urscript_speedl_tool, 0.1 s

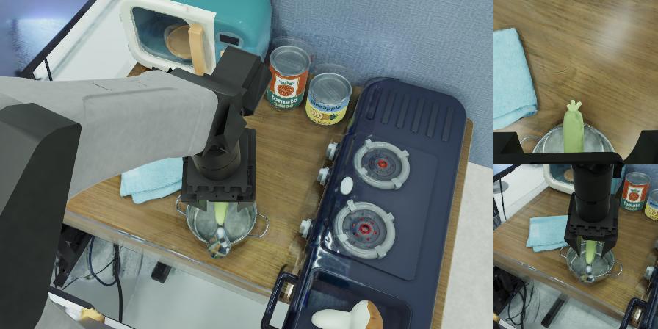R -35 566 286, 2 96 29, 100 -1 -3, 44. Camera 603, 0 85 53, 100 0 0

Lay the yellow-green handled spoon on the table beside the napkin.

speedl(in_tool([0.000, 0.000, 0.000, -0.01, 0.02, 0.01]), a=5)
rq_move(125)
